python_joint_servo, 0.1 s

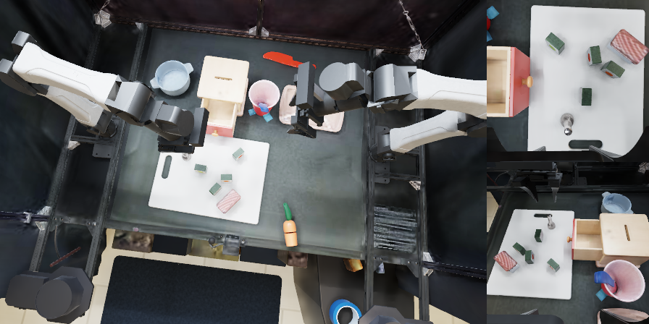R joints 1 72 76 -45 1 1, 0 -130 255, 1 75 -66, 100 -2 -1, 74. L joints -14 84 75 -59 -3 -10, -65 178 160, -3 -36 -93, -100 4 2, 51. Camera -294 -23 954, 23 1 -97, 9 -100 1
right.servo_j([0.015, 1.255, 1.324, -0.787, 0.011, 0.017])
right.gripper.move(0.074)
left.servo_j([-0.240, 1.463, 1.303, -1.038, -0.053, -0.181])
left.gripper.move(0.051)

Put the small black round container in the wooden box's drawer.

left.servo_j([-0.252, 1.499, 1.263, -1.051, -0.056, -0.203])
